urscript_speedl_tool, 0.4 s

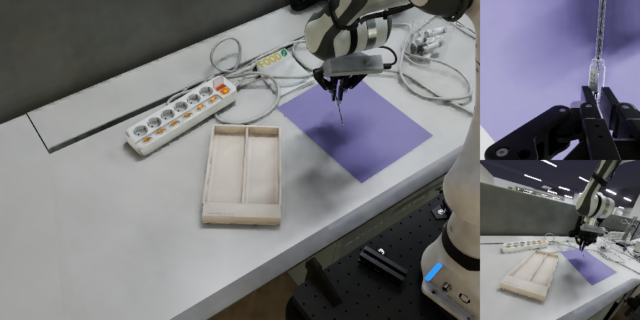R 247 1026 1067, 2 100 -1, -100 2 -6, 13. Camera 1115, 0 77 64, 100 0 0

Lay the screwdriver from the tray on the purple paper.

speedl(in_tool([-0.008, -0.024, 0.062, 0.00, 0.00, -0.01]), a=5)
rq_move(255)
